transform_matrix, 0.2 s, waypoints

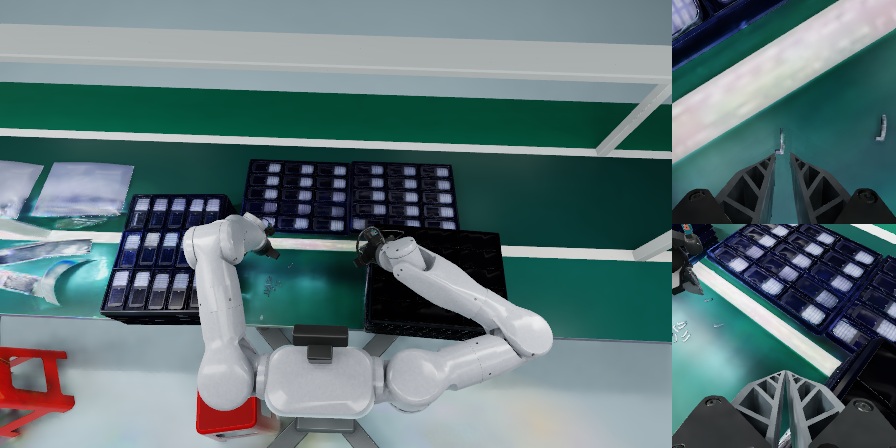R 394 -102 272, 48 38 -79, 61 -79 -2, 0. L 456 233 41, 13 -7 -99, -51 -86 -1, 10. Camera -80 -26 1338, 46 1 -89, 3 -100 1
right matrix: 0.634 0.608 0.477 0.394 0.472 -0.794 0.384 -0.102 0.612 -0.019 -0.790 0.272; gripper: 0.000
left matrix: 0.849 -0.512 0.134 0.456 -0.506 -0.859 -0.074 0.233 0.153 -0.005 -0.988 0.041; gripper: 0.010

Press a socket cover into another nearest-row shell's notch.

right matrix: 0.684 0.513 0.519 0.415 0.407 -0.858 0.313 -0.131 0.606 -0.003 -0.796 0.279
left matrix: 0.849 -0.513 0.129 0.455 -0.508 -0.859 -0.072 0.234 0.148 -0.005 -0.989 0.040; gripper: 0.008
